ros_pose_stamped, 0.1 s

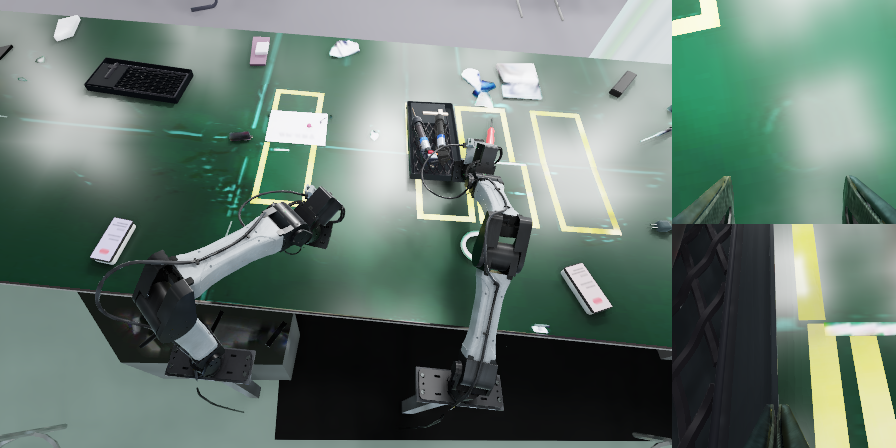R 673 -362 47, 78 0 -62, 2 -100 2, 3. L 317 82 162, 51 -8 -85, -18 -98 -1, 50. Camera -139 7 973, 51 2 -86, 9 -100 3
right_pose: {position: {x: 0.6728, y: -0.3620, z: 0.0467}, orientation: {x: 0.901, y: 0.013, z: 0.433, w: 0.006}}
right_gripper: {position: 0.0030}
left_pose: {position: {x: 0.3174, y: 0.0823, z: 0.1622}, orientation: {x: 0.959, y: -0.087, z: 0.269, w: 0.018}}
left_gripper: {position: 0.0497}

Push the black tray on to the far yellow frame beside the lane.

right_pose: {position: {x: 0.7006, y: -0.3625, z: 0.0833}, orientation: {x: 0.884, y: 0.007, z: 0.468, w: 0.007}}
right_gripper: {position: 0.0000}
left_pose: {position: {x: 0.3175, y: 0.0825, z: 0.1625}, orientation: {x: 0.959, y: -0.086, z: 0.270, w: 0.018}}
left_gripper: {position: 0.0504}
